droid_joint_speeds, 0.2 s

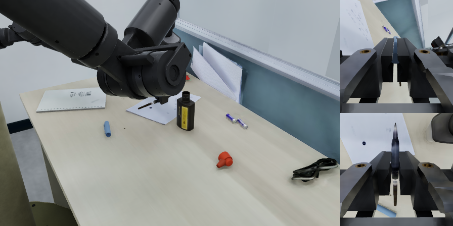R joints -44 93 63 -75 29 105 30, 471 -85 87, 8 25 -97, 7 -97 -24, 8. L joints -73 -88 123 -117 -35 30 -28, 448 71 120, 62 -76 -19, -15 -35 93, 3. Camera 64 -815 511, 44 75 -50, 86 -51 0

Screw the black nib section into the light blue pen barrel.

[0.02, 0.26, 0.64, 0.50, -0.37, -0.31, 1.27, 1.00, 0.00, 0.01, 0.01, 0.00, 0.01, -0.02, -0.02, 1.00]
